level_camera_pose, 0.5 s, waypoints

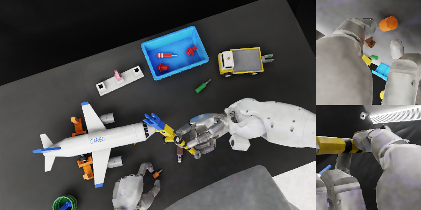R 73 809 58, -57 -52 -64, 70 -71 -4, 11, tips -38 -89 191, -36 -107 192, -19 -80 96, 0 -82 92, 20 -87 81. L -13 975 -29, 54 79 27, -48 2 88, 28, tips -43 82 196, -41 117 196, -17 78 100, 1 80 93, 21 83 84. Camera 998, 0 98 20, 100 0 0
R518702264443448436570429496011t500500500i500500500m500500500r500500500l500500500 L497744243554579527452502588028t500500500i500500500m500500500r500500500l500500500

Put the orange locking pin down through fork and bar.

R518702264443448436570429496000 L498748244554579527452502588026t500501500
